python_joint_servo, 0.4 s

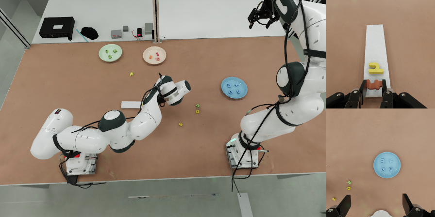R joints 0 -7 -3 -91 1 81 -2, 493 -544 523, -4 2 -100, 0 -100 -2, 89. L joints 72 -77 -116 -78 -32 86 -125, 314 75 48, 8 70 -71, 99 -12 -1, 30. Camera -311 2 1197, 45 -2 -89, -4 -100 0
right.servo_j([0.000, -0.117, -0.052, -1.581, 0.016, 1.417, -0.040])
right.gripper.move(0.089)
left.servo_j([1.257, -1.342, -2.018, -1.368, -0.567, 1.509, -2.188])
left.gripper.move(0.030)

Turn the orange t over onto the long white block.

left.servo_j([1.267, -1.348, -2.035, -1.365, -0.553, 1.523, -2.212])
left.gripper.move(0.000)
